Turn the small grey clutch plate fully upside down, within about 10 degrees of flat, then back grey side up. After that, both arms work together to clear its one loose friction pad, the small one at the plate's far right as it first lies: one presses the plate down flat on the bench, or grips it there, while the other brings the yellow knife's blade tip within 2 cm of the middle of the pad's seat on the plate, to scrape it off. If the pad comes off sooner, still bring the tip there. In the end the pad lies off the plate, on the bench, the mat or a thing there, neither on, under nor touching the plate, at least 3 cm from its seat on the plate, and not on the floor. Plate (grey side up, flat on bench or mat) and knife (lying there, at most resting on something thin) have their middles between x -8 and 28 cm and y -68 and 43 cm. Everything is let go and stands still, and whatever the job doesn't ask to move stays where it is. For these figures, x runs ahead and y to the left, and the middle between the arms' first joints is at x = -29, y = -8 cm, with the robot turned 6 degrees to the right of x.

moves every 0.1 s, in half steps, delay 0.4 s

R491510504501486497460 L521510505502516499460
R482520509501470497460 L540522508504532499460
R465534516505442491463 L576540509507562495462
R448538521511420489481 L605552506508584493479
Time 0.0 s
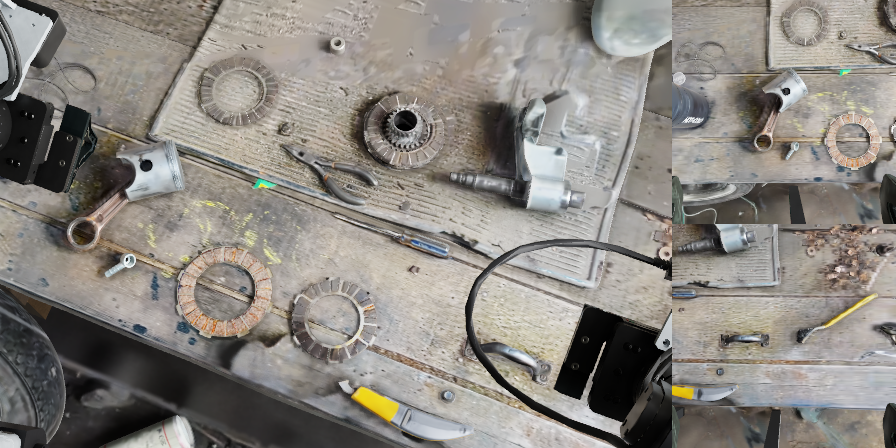C569 R565683295516588545594501466098 L440684347518588545593500463098

R435546519516406487491 L624560494512600491491
R431548521520400486500 L630564485515606488500
R426554519525396486500 L628570471516608485500
R424556519526394485500 L626572461517610483500
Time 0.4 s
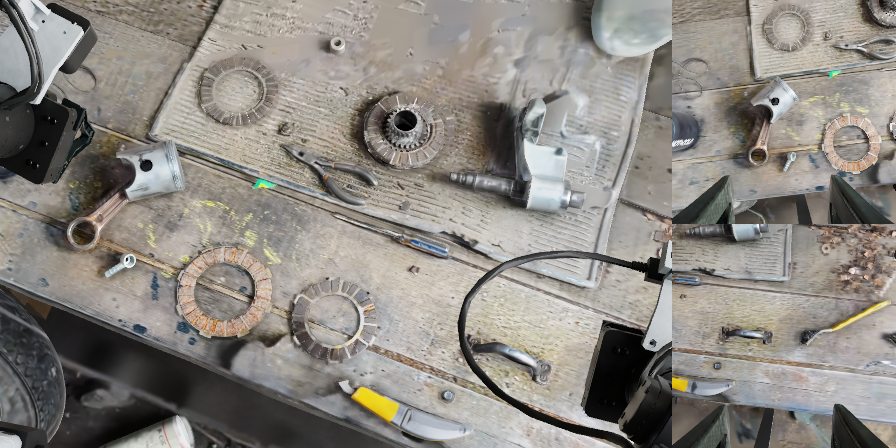C569 R563689296510588546598499480045 L446690349525587543585501448043

R420564516532394488500 L622576445519610477500
R420568514537394490500 L619578436520610475500
R414580506539394495500 L608584421517606472500
R413586504541396501500 L602588415515602468500
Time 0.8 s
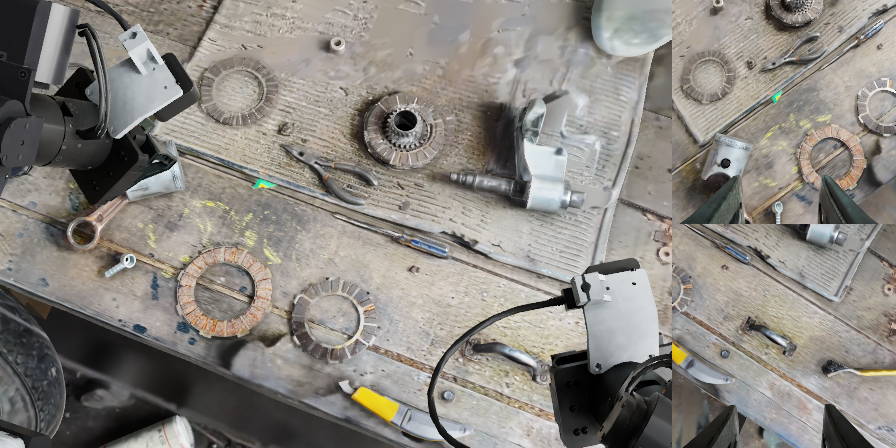C569 R555701299491585551596494526041 L465702348548582530549503413039

R417598496537406511500 L584596407508592467500
R420606493530418521500 L570600404502586467500
R427608484516436530500 L549608407490570474500
R434606479504452537500 L535612415481558479500
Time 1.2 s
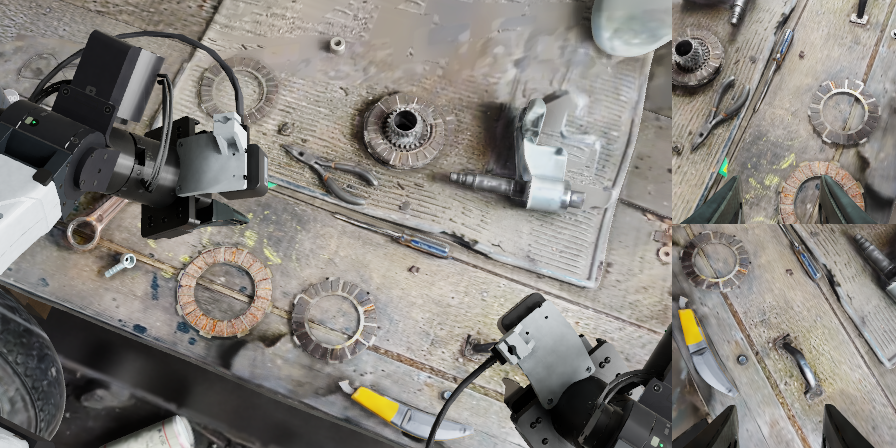C569 R545717300468579552573486567041 L483718340566575506498509400039

R449584479495470536500 L519594434476538488500
R461564483489482532500 L509572451476524492500
R477528496497490520500 L509532473486512493500
R484506504503494512500 L509506486494508490500
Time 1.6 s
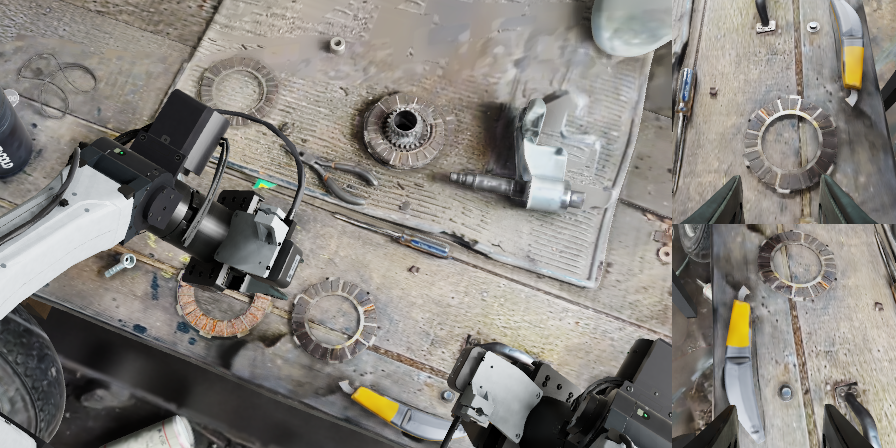C569 R534738297441571538545489589041 L492739326569568476460509409039

R490492506509496507500 L512492491498504490500
R490492508507498506500 L510492494496504491500
R492492507507498506500 L510492492497502493500
R492492507505500507500 L508492493495502493500
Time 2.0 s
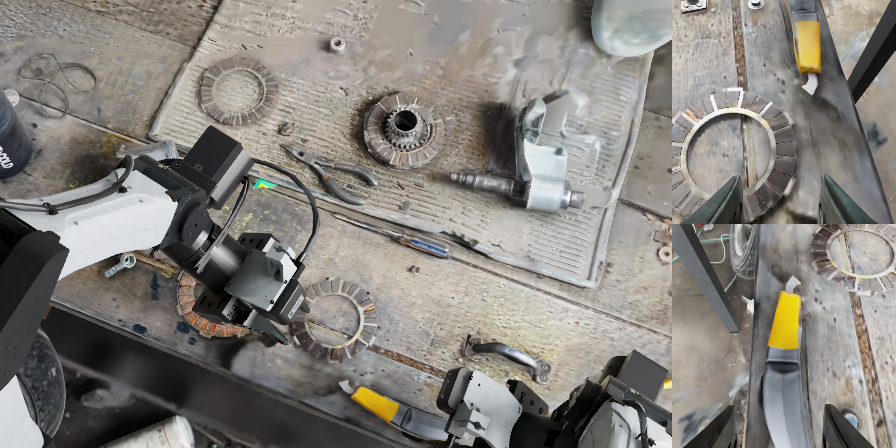C569 R530750293428565527537503593041 L493752319565565461449498414039

R493494505504500505500 L506494493496502495500
R495496504 L505496496
L503498497
hold
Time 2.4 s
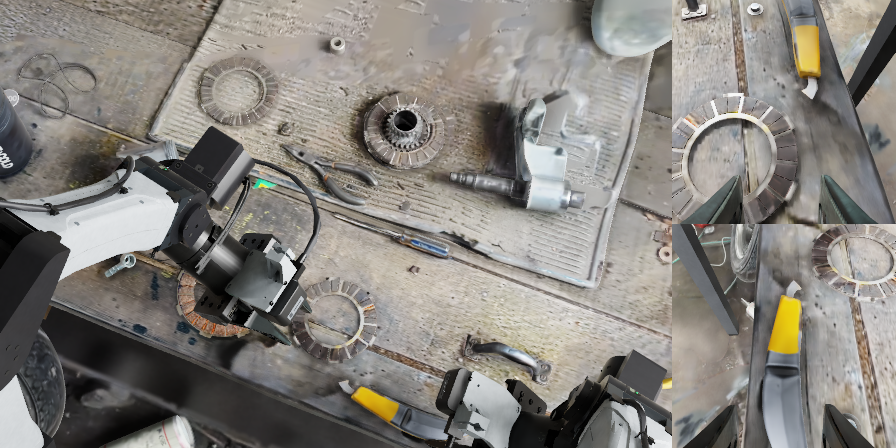C569 R529749294427563527536502593041 L493751319566564460449500414039

hold
hold
hold
R492520501 L509520496
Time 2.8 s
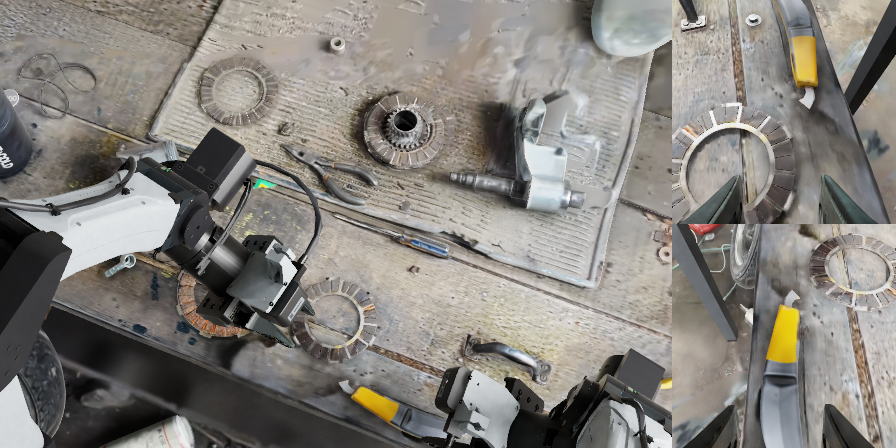C569 R528749294426561528536501593041 L494750318567562459448500415039

R484538502 L518540491500498500500
R478546498 L519552482
R477542496491502506500 L512554476491494506500
R482532498491504506500 L508540482491494506500
R487524499493504505500 L506530487492494507500
R490514497493504503500 L502520493496494506500
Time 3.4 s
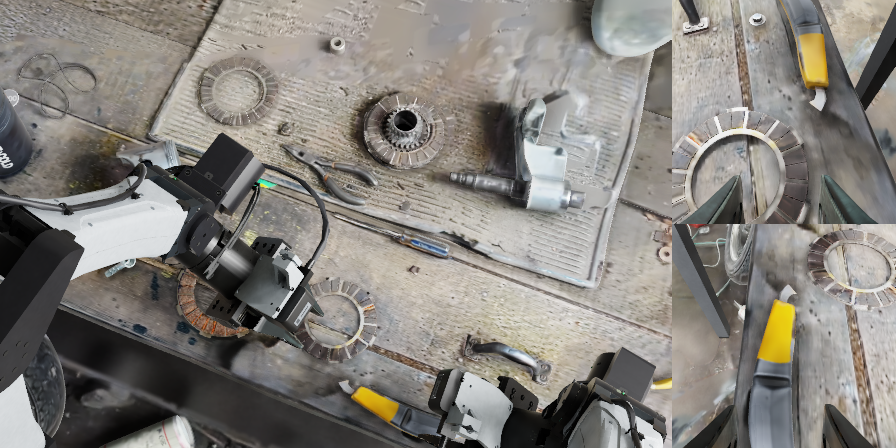C569 R527753295427562529534497594041 L497754318568561460447504415039

R495508498493504503500 L500514496497494503500
R497504497494504502500 L497512497496496506500
R499502498494504502500 L494514496497496508500
R499502496494504502500 L495514498498496507494
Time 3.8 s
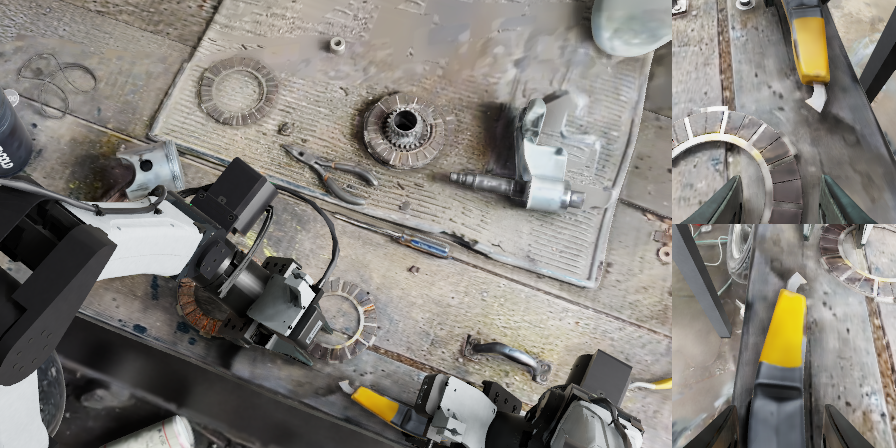C569 R525758296426562528534498594041 L499760316568561459447502415039

L493514498498498507494
R499502498496502501493 L493514498498498507491
R500502500496502501493 L492514501500496506493
R500502500498502501472 L493514503501496508479
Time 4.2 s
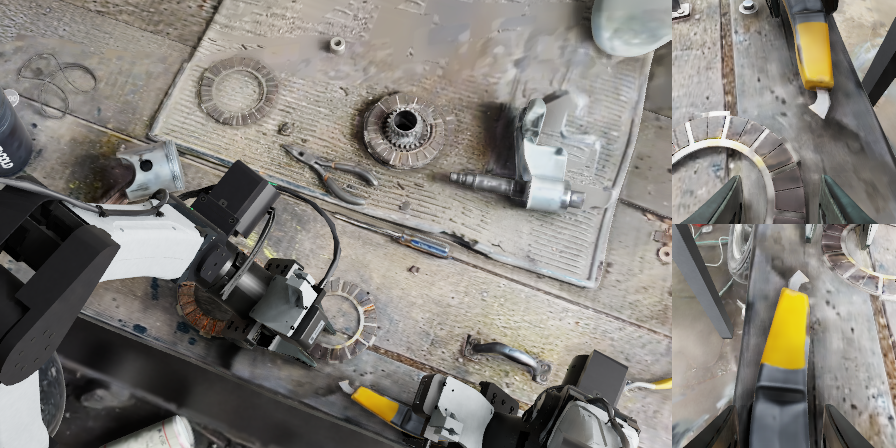C569 R524759296426562528534499594041 L500760315569560459448502415037

R500500500500502500475 L493514503503498507481
R500500500500500500485 L493512503503498507489
R500500500500500500485 L493510503502498506489
R502502499500500500485 L493512503502498506489
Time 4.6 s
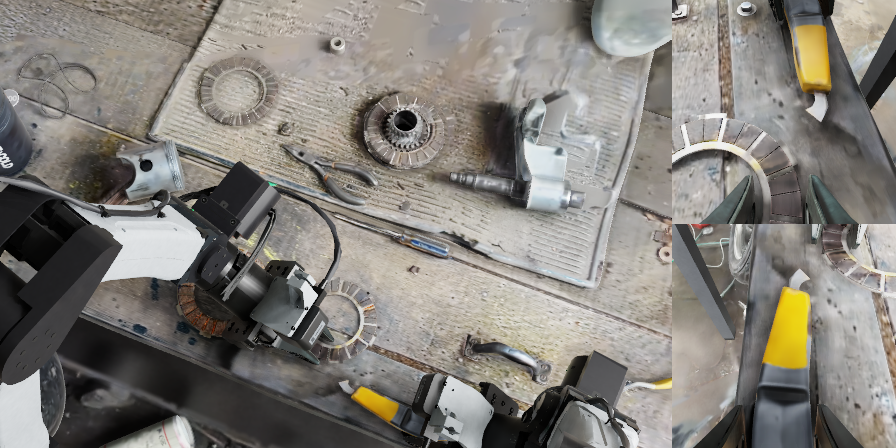C569 R524759295426561528535501594030 L500760315569559458448500414024

R502500499 L494510502502498506490
L494510502502498506490
L493512503502498506490
L493512503502498506490
L494510502502498506490
L493510503502498506490
L493510503502498506490
L494510502502498506490
L494510502502498506490
L493510503502498506490
L500496504506498504490
L505480507509498501490
L509458512516498496490
L514436518522498489490
L520412522524498480490
L525390520525502471490
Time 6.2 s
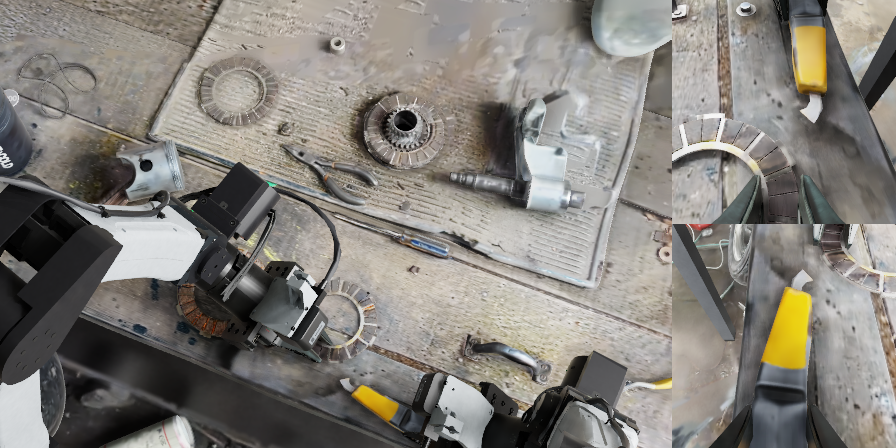C569 R524759295426561528536501593025 L500760315569559459448500414020

L530386521528504467490
L534386521531506464490
R502490506505500496490 L547374533543510455490
R506480510510500494490 L559360541553514449490
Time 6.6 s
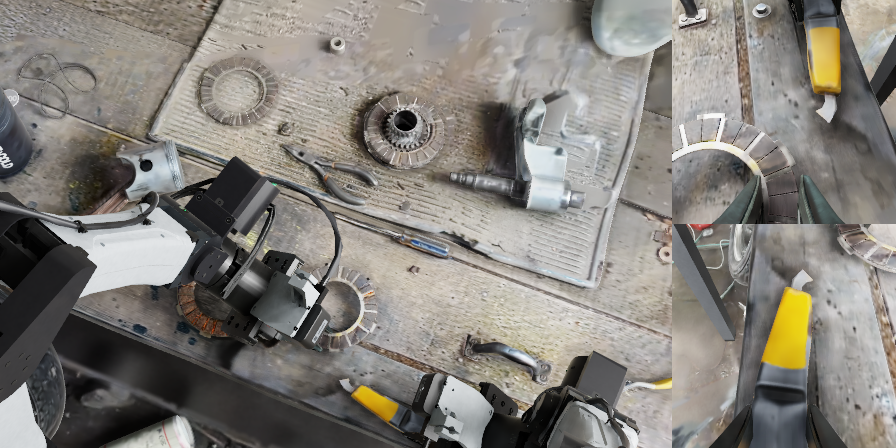C569 R524759295426561528536501593025 L500755318570564467450510414020

R513458521523500487490 L568336548567518441490
R517436532535500480490 L577316553578522437490
R519414538544500476490 L574296550586522434490
R517406536549500476490 L567290540588522435490
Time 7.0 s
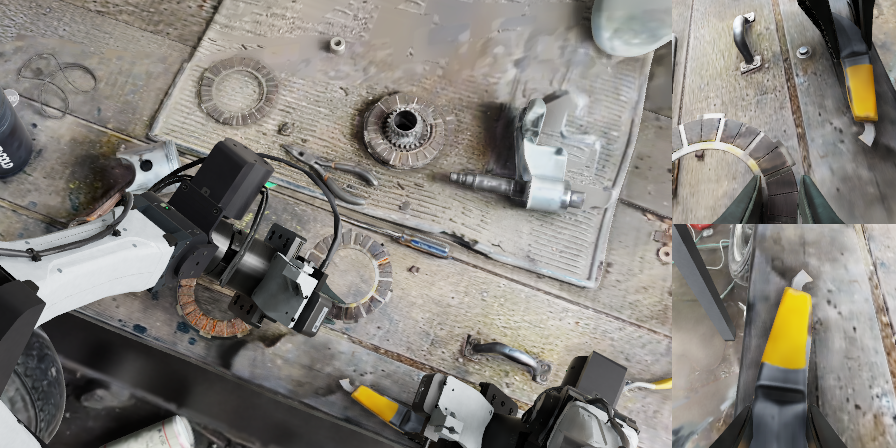C569 R524759295426561528536501593025 L505743323578558477453531418019

R521412531537502479490 L557286525589522437490
R523420525525502482490 L548284513590520439490
R540436525502504482490 L537280501592518438490
R558440533488506481490 L526276490592516440490
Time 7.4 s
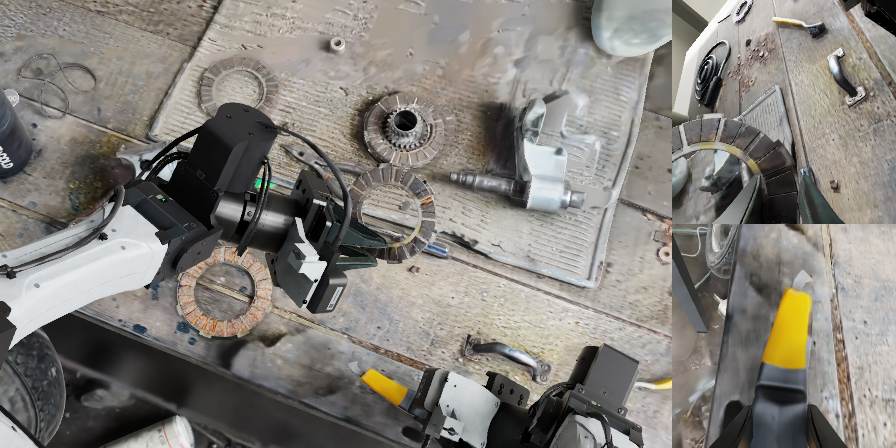C569 R526751299432563537535483592025 L516723333591541492463572441019

R566454532480506482490 L514274475592514440490
R565474524473506485490 L503274464594512439490
R561488513467502487490 L489278451594510439490
R559490509465500488490 L478282440592508440490
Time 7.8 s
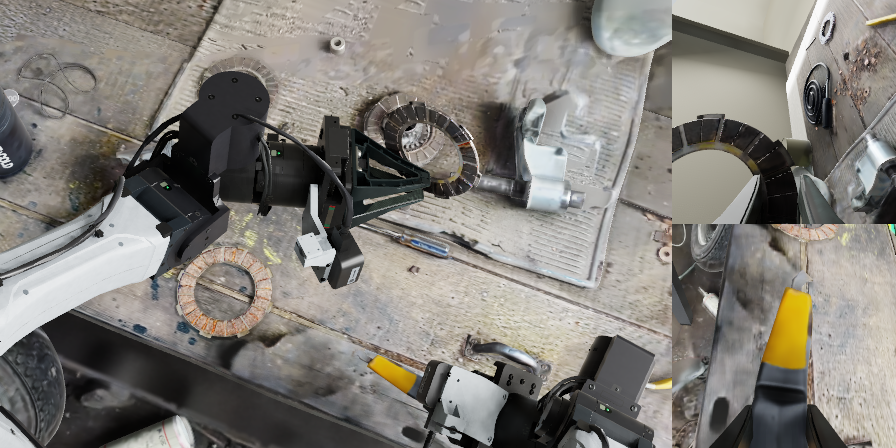C569 R529741300436567539534479592025 L524697338599514499486597482019

R552490507473500487490 L466292425592504438490
R546490508480498488490 L456298416592504438490
R536490505486498491490 L444312408590500439490
R531492507491498493490 L436320403589498437490
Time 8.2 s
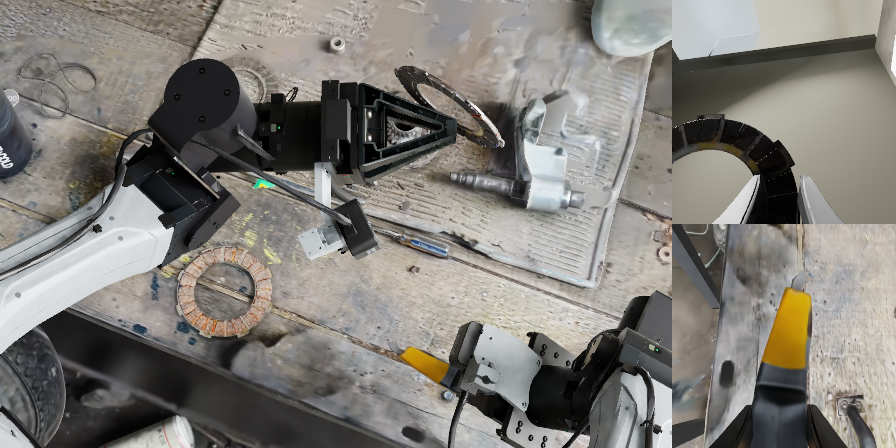C569 R537737301439575524536500593025 L527668337599484496516595527019

R523492508499500492490 L427338396586494436490
R518492512503500492490 L421350392586492434490
R515490511506500493490 L426382405572492444490
R513488512506500493490 L432402415560492451490
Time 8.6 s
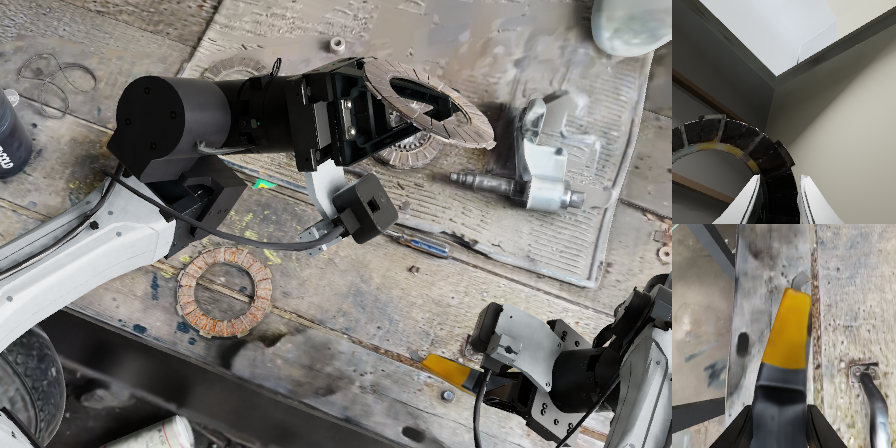C569 R541737300439579510535515593025 L523642328589458483543564564019

R511488513507500495490 L455436440540496469490
R508490510507500495490 L469454459525498482490
R507494506 L477464470517498489490
R503496503 L478468472516498492490
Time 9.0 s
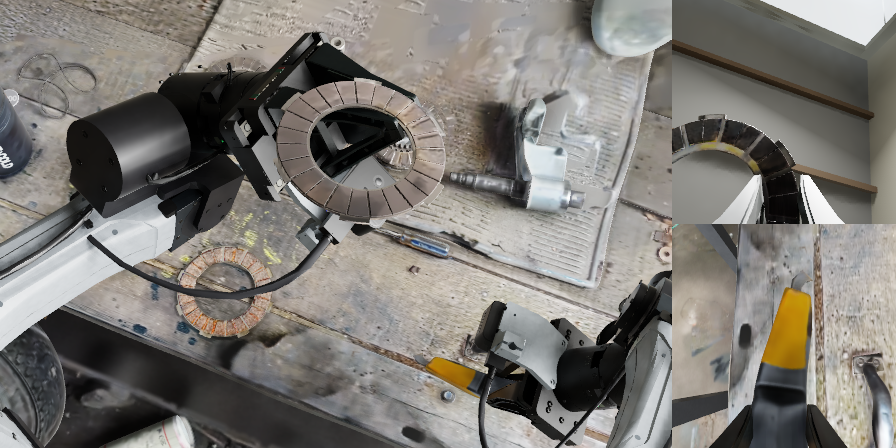C569 R543737300440580508535516592025 L513623315573441465554518582019

R503496503 L478468472516500492490
R501496504 L478468472514500492490
R501496504 L480472476512500493490
R501496504 L484480481509500494490
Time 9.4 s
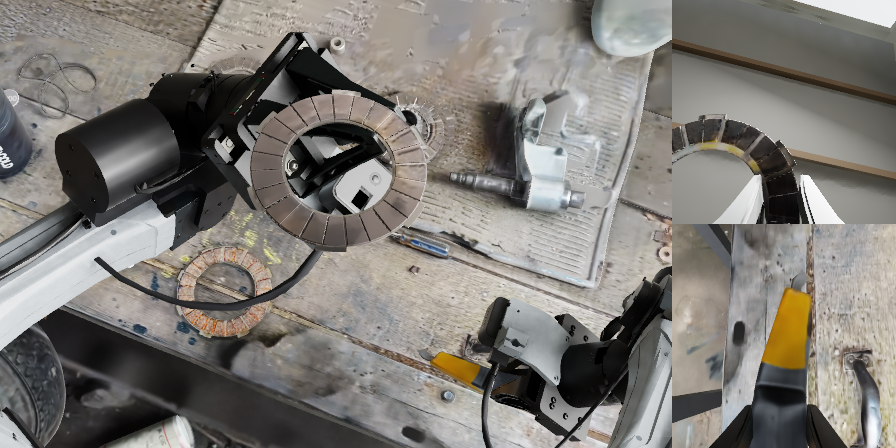C569 R544737301441580509535515592025 L511621312569439462553508584019

R501496502 L485484484507500495490
R501496502 L489488489
R500496500 L496494495
R500496500
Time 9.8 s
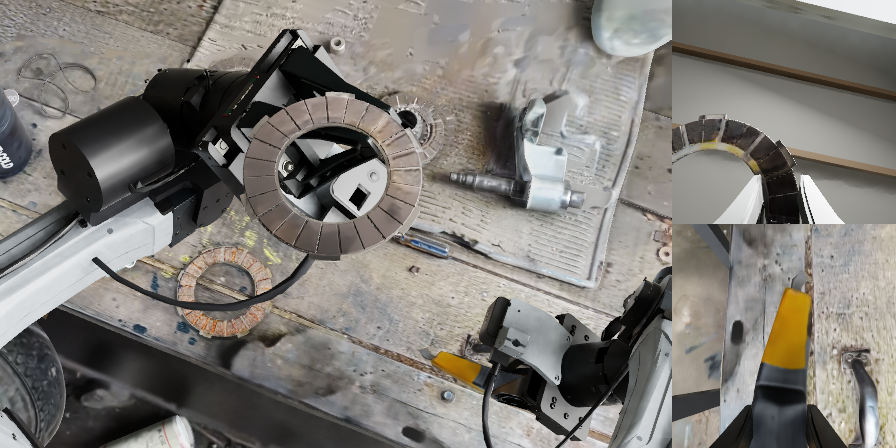C569 R544737301442581510535514593025 L510618310568439459553503584019

hold
hold
hold
hold
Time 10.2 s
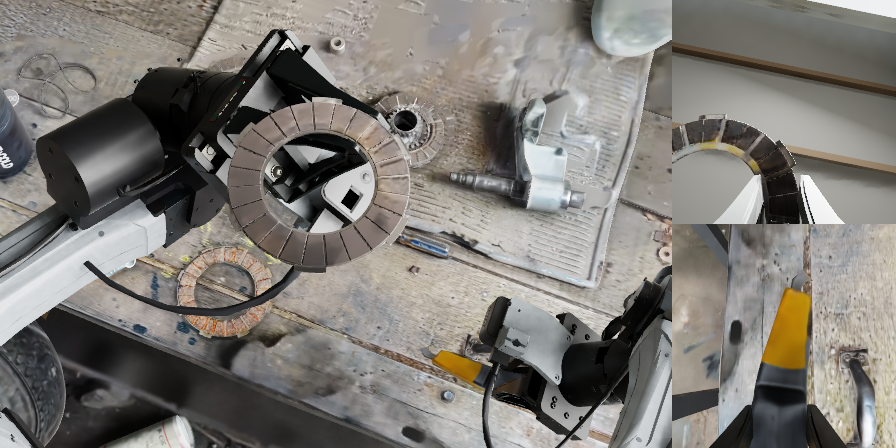C569 R544736301442581510535513593025 L508616309567439458553500585019

L507508508488504507490
L512516515478508515490
L527540530453516529490
L538562547431524542490
L546586557412528550490
L548596561404528551490
L542604557401526550490
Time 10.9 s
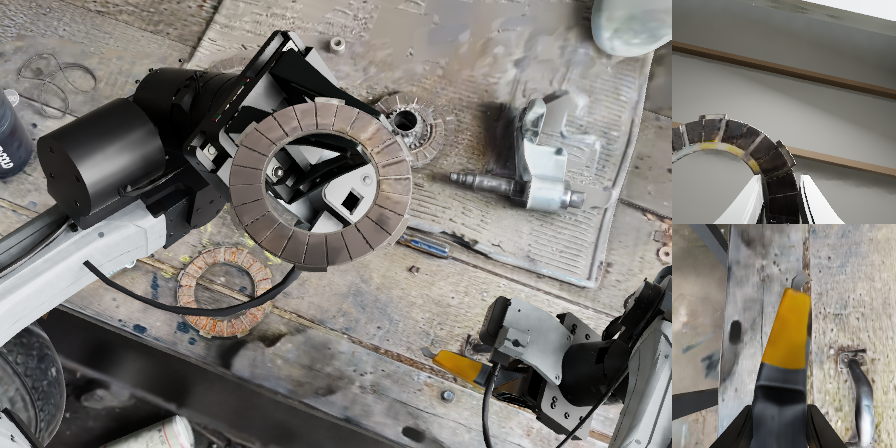C569 R544736302442581511535513593025 L509617309568440458555505583019

L536606553400524546490
L532614548397522545490
L528622545397518543490
L522634541397516543490
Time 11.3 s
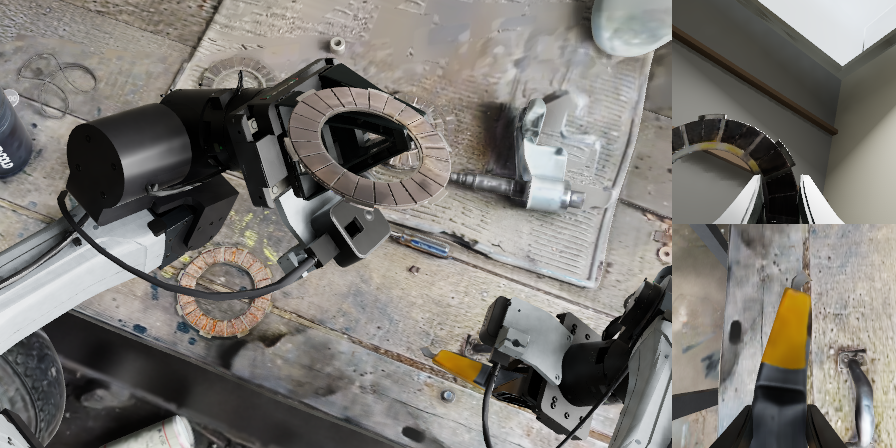C569 R544736302442581511535513593025 L516629316579446472557550565019

L518640536396512541490
L514650529393508540490
L507654523393506540490
L498660516395502539490
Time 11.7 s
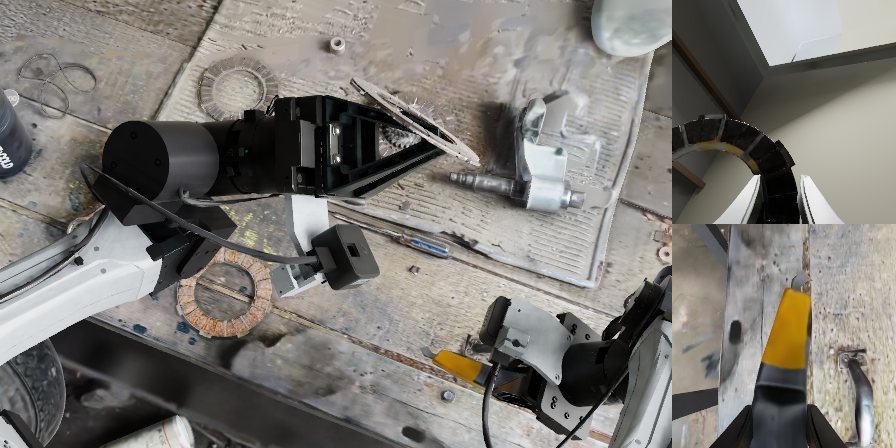C569 R544736302442581511535513593025 L522647323590458488544586525019

L492666512395498539490
L481674501395494539490
L476678494397490538490
L466680485401486539490
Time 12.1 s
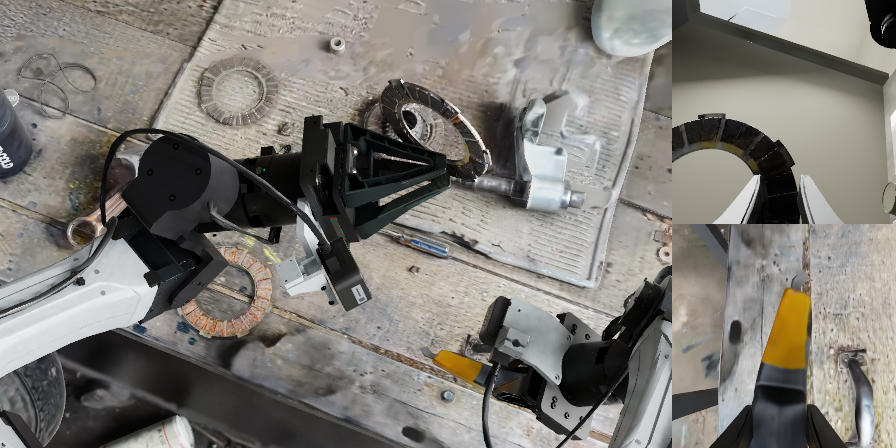C569 R544736302442581511535513593025 L525670327597478502522594475019

L460682479404482540490
L452682472415482540490
L451680468423482539490
L449686464431484542490
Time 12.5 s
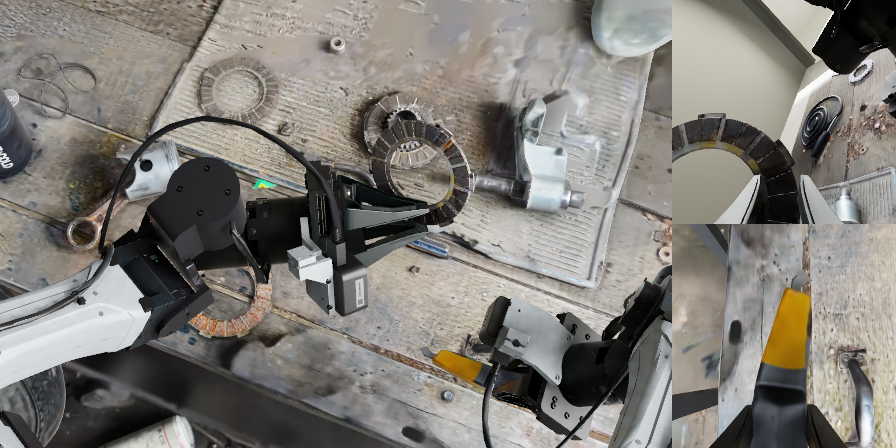C569 R544736302442581511535513593025 L523697327599504510504572431019

L448698460433486548490
R494496517491498495490 L449682458442490544490
R488492535484496487490 L452656459451492539490
R472488565475496475490 L457624463461494532490
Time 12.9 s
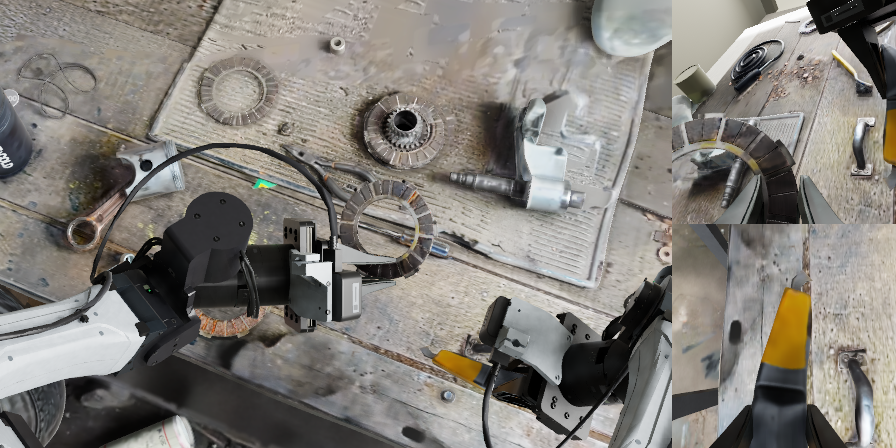C569 R544736302442581511535513593025 L516722324595529512500539408019

R454498579464498469490 L460604464468496528490
R442508581461504462490 L466582468476498520490
R438516578462510459490 L469570469479500519490
R434528567466512457490 L471556471482500516490
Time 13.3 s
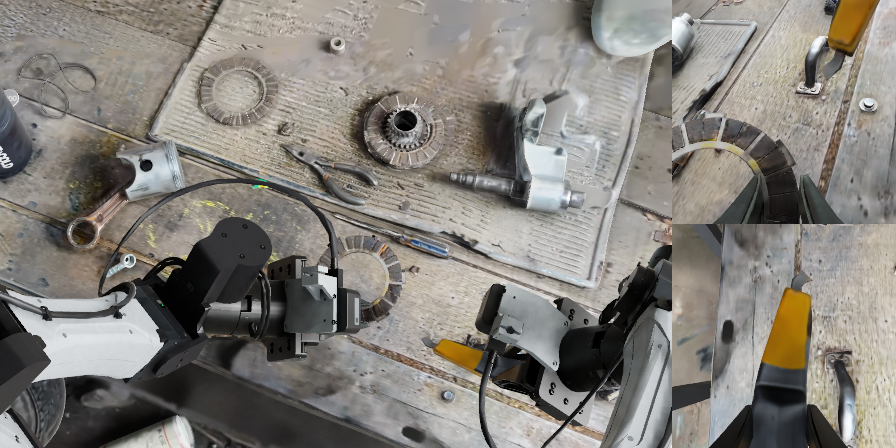C569 R543733306447584509533511594025 L511746321586551508501514401019

R430538562470514456490 L475546474485502512490
R441552542470512462490 L477540475485502510490
R456560526475512469490 L477540475487502510490
R480558510478512476490 L477536475487502510490
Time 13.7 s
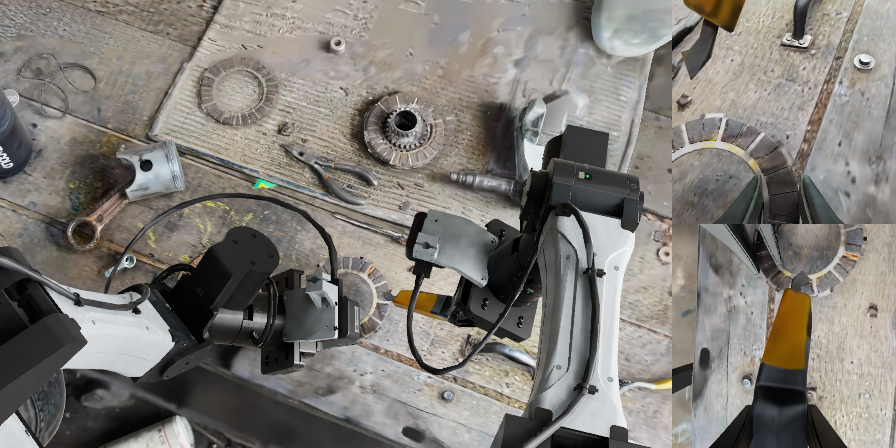C569 R532730320463593495529517594025 L509755319581558505502506400019

R494552502480508482490 L478532476488502509490
R498540501485506489490 L478532476488502507490
R499532498488504492490 L478532476488502507490
R497526499491502493490 L481526479488502507490
